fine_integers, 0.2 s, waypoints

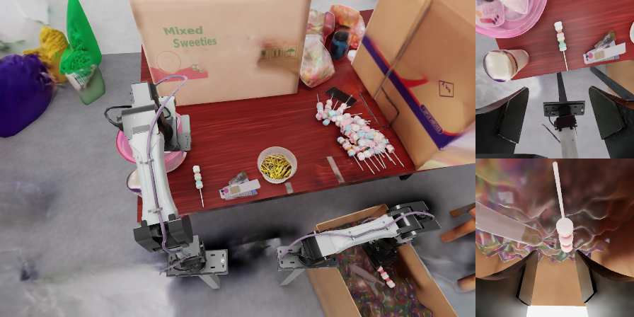R -6 -580 390, -23 -5 -97, 26 -97 -1, 55. L 275 226 986, 48 -3 -88, -2 -100 2, 87. Camera -174 36 1618, 54 -1 -84, -5 -100 -3
-579,-58022,39046,30771,4024,-3683,5472,27470,22639,98550,30151,-260,7733,8700

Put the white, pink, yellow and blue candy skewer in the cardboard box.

-463,-58143,40718,30760,4007,-3641,5538,27282,23663,98551,30237,292,7762,8700
